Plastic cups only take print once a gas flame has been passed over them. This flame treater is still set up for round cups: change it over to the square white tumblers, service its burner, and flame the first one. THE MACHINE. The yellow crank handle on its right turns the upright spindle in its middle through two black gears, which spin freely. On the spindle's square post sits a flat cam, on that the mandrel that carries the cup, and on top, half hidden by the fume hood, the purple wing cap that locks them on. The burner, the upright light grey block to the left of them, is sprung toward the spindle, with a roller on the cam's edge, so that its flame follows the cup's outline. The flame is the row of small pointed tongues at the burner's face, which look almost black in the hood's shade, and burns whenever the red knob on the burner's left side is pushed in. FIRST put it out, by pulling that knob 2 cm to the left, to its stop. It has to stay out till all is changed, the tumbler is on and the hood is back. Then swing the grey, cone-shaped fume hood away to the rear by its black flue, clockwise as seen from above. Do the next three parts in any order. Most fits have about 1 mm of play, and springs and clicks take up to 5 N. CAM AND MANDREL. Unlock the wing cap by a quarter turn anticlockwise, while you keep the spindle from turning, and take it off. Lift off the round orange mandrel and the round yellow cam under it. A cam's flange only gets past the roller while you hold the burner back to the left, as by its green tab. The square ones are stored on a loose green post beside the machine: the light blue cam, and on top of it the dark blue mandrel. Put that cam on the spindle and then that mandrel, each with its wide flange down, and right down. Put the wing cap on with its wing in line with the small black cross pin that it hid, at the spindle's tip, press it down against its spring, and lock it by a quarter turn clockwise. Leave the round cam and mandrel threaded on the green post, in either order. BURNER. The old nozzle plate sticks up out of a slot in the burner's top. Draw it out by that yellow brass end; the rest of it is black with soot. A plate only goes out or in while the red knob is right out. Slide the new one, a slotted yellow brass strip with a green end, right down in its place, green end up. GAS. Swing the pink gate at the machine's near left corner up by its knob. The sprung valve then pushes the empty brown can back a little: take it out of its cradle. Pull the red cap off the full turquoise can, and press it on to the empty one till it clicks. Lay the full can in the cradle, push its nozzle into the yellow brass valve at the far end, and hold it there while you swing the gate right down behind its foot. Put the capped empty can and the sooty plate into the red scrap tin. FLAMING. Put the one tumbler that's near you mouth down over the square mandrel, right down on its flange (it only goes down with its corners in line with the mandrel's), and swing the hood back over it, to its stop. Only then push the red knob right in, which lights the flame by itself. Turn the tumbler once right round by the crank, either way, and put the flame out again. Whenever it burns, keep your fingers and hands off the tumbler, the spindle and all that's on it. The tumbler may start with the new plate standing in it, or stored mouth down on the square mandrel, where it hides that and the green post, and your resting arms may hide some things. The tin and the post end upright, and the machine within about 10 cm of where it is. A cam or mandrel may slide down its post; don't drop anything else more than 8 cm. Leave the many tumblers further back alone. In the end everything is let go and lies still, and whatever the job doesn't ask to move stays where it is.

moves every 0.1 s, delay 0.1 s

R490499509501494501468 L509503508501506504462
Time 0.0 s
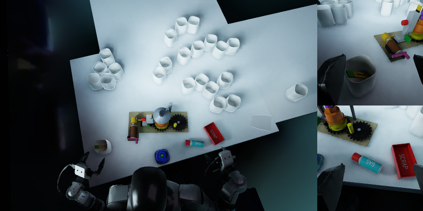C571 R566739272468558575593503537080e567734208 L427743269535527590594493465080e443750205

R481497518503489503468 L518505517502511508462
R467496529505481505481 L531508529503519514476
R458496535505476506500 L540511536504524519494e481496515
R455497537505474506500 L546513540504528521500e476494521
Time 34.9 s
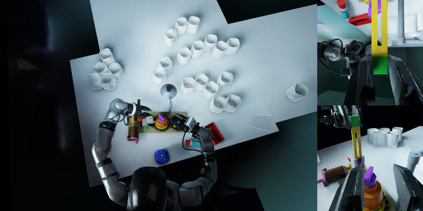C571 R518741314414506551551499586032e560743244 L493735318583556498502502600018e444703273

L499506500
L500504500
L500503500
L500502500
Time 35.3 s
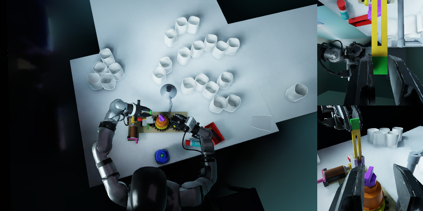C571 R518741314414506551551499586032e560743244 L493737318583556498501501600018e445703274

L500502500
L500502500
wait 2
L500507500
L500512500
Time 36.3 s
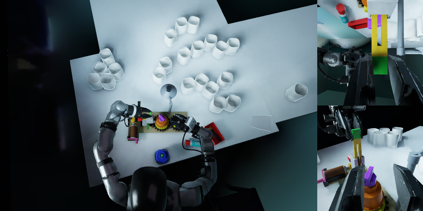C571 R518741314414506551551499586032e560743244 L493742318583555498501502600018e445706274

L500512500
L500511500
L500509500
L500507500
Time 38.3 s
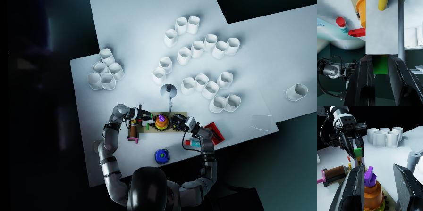C571 R518741314414506551551499586032e560743244 L494753318583555498502501600018e448713275

L500503499
L500503499
L500504499
L500504499
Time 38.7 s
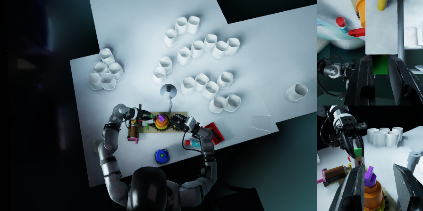C571 R518741314414506551551499586032e560743245 L494753319584555498502501600018e448713275

L500503499
L500503499
R501499499505496495494 L500503499500499501522
R501498499511491489494 L500503499500499501522
R498500498517487482500 L500503499499500501517
R495501497521485479500 L498502498
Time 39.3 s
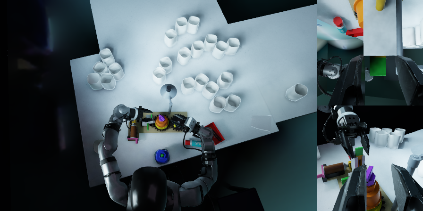C571 R518740314411509544542485589027e560742247 L494754318583556498501502600038e448712275

R483509492523483477500 L494489502
R473514489523483476500 L491479502
R460520485523483476500 L490474500
R452522483524482476500 L491474498500501498500
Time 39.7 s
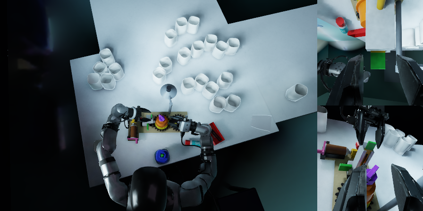C571 R510744310408524530515452587027e558740251 L491749319583556499500501600038e445710274

R445523482525482476500 L484474496494494496500
R444524481525482476500 L479474495489487494500
R444527480524482476500 L477480492483479492500
R446528480524482476500 L479489489479476492500
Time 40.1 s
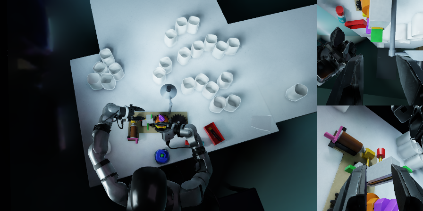C571 R491753303411541519482429568027e553742253 L482740318585552507485511598038e438703269

R452532477524483476500 L479494487477474491500
R458533476524483476500e478507505 L479495488477474491500
R470532477521486480500e482508501 L481495488477475490500
R479529480519487483500 L482496489477476490500
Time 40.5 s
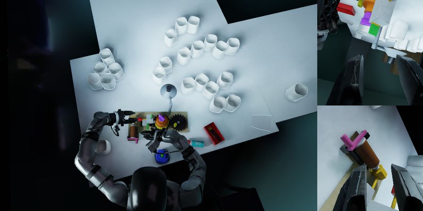C571 R478763295419557515454423544027e548744255 L473739315585547522459534584038e429699261

R489526482515490486500 L483496490478477489500
R491525481512490488500 L483497490478477489500
R492521482511492490500 L484497490478478487500
R493520483511492490500 L486498489478479486500
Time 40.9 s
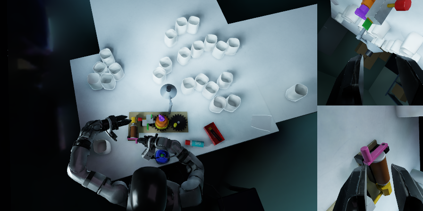C571 R474773288429568517435427521027e545746254 L464737312581544538441562553038e423697252

R494513488507495494500 L487498490477479485500
R496505495504498497500 L485498490476478484500
R498500499 L486498490476478482500
R498499499 L487499489476478482500
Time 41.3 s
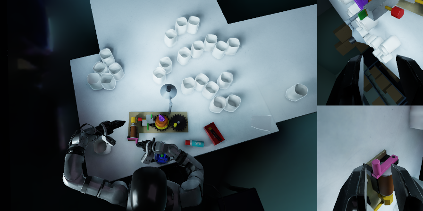C571 R473776285432571519430429513027e544747253 L457738309577542548443579521038e420698246

R498500499 L488499490477478481500
L489499490476478480500
L491500490476479479500
L492501491476480478500
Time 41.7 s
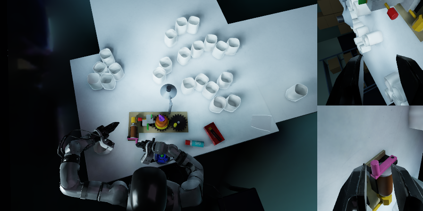C571 R473776285432570519431429513027e544747253 L451738305570541559461591483038e418699239

L493502491477480478500
L493502492477480478500
L493502493477480478500
L493504493476480478500
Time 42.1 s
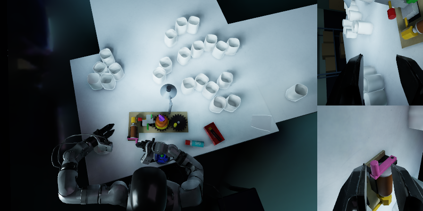C571 R472776285431570519431429513027e544747253 L446739302563541566497586449038e417700232

L494505493476479477500
L495505494476479476500
L497506494476481476500e501495491
L497506494476481476500e502493493
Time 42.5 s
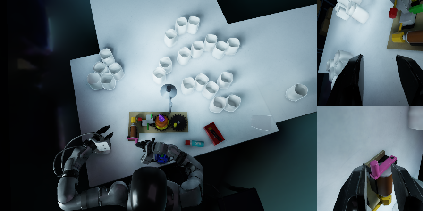C571 R472776285431570519431429513027e544747253 L443742299557543570530568433038e417701226

L498503496478481477500
L499496500481481477500
L497503496479481477500
L497506493477480476500
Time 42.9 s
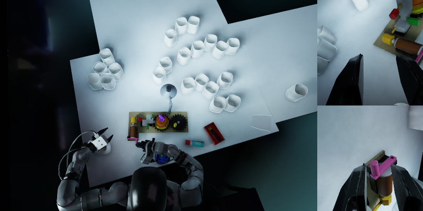C571 R472776285431570519431429513027e544747253 L441744297553546571561537430038e417700224

L497506493479482478500
L499506493480484480500
L500505495488491487500
L502503497494496494500
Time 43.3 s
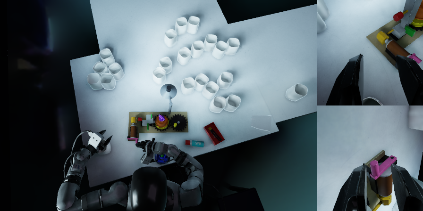C571 R472776285431570519431429513027e544747253 L439745296549549572581505441038e418699221

L502501498
L502502498
L503501498
L503501499
